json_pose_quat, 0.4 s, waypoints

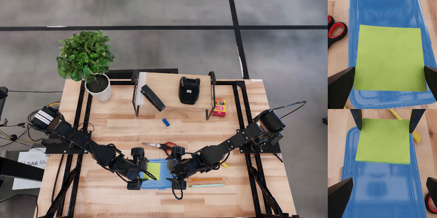R -155 -16 121, 1 64 -77, 100 -1 1, 79. L -157 85 99, -3 -61 -79, -100 5 0, 74. Camera -291 14 1051, 42 -1 -91, -1 -100 1
{"right": {"position": [-0.155, -0.016, 0.121], "rotation": [0.236, -0.667, -0.663, -0.244], "gripper": 0.079}, "left": {"position": [-0.157, 0.085, 0.099], "rotation": [0.233, 0.651, -0.688, 0.222], "gripper": 0.074}}

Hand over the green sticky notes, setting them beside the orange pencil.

{"right": {"rotation": [0.238, -0.667, -0.662, -0.245], "gripper": 0.080}, "left": {"position": [-0.155, 0.074, 0.099], "rotation": [0.234, 0.653, -0.686, 0.222], "gripper": 0.058}}
